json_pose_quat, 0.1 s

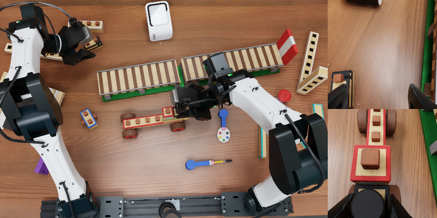R 277 -30 106, -9 70 -71, 99 12 -2, 30. L 503 258 114, 29 -65 -70, -93 -36 -6, 56. Camera 22 33 910, 31 -2 -95, -3 -100 1
{"right": {"position": [0.277, -0.030, 0.106], "rotation": [0.288, -0.617, -0.690, -0.247], "gripper": 0.030}, "left": {"position": [0.503, 0.258, 0.114], "rotation": [0.198, 0.753, -0.532, 0.334], "gripper": 0.056}}

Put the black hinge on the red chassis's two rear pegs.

{"right": {"position": [0.276, -0.034, 0.101], "rotation": [0.284, -0.619, -0.689, -0.247], "gripper": 0.000}, "left": {"position": [0.530, 0.296, 0.101], "rotation": [0.183, 0.766, -0.510, 0.347], "gripper": 0.057}}
